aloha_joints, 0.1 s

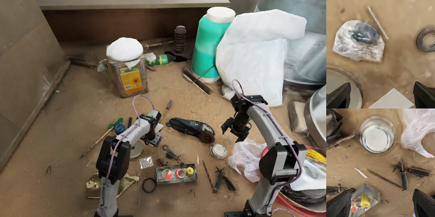R joints 2 110 107 -91 -5 48, 340 -282 201, -8 8 -99, -71 -70 0, 65. L joints -25 122 95 -57 -1 5, 391 129 75, 10 -3 -99, -50 -87 -2, 65. Camera -61 72 916, 64 -2 -77, -3 -100 -1
[-0.441, 2.134, 1.659, -0.993, -0.013, 0.088, 0.73, 0.043, 1.925, 1.862, -1.588, -0.084, 0.831, 0.73]

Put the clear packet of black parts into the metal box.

[-0.409, 2.187, 1.748, -1.024, 0.020, 0.234, 0.73, 0.043, 1.925, 1.862, -1.588, -0.084, 0.831, 0.72]
